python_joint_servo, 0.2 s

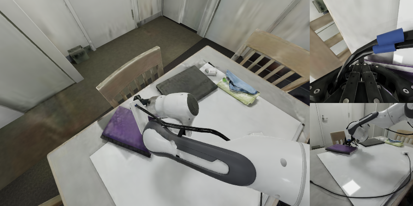R joints -4 86 26 -45 17 170 69, 910 131 21, 66 35 -67, -75 24 -61, 0. Camera 655 194 544, 34 -29 -89, -65 -76 0
arm.servo_j([-0.065, 1.496, 0.449, -0.788, 0.289, 2.969, 1.209])
arm.gripper.move(0.000)

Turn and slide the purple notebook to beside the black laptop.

arm.servo_j([-0.046, 1.508, 0.475, -0.749, 0.299, 2.861, 1.241])
